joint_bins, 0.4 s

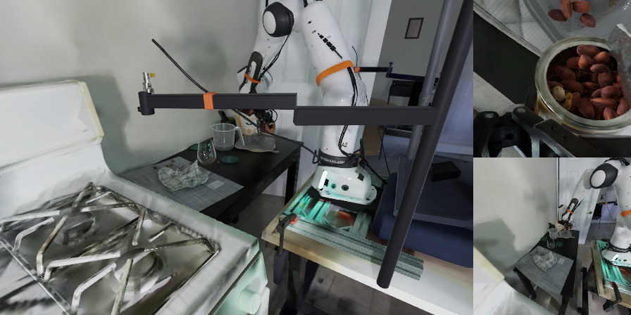R joints 3 29 -34 -120 -18 140 108, 459 -350 105, -24 -37 -90, 85 -52 -2, 86. Camera -190 904 539, 51 -75 -41, -83 -56 0

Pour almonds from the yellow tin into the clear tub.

72 119 164 131 199 125 48 201
